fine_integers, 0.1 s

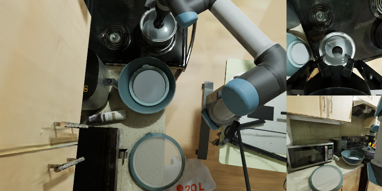R 442 -343 227, 8 0 -100, -21 -98 -1, 69. Camera 459 216 1325, 2 -16 -99, -99 -11 0
44242,-34266,22666,-31167,3375,-1303,6914

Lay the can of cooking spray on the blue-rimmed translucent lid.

44348,-33265,24163,-31222,3376,-1322,6956
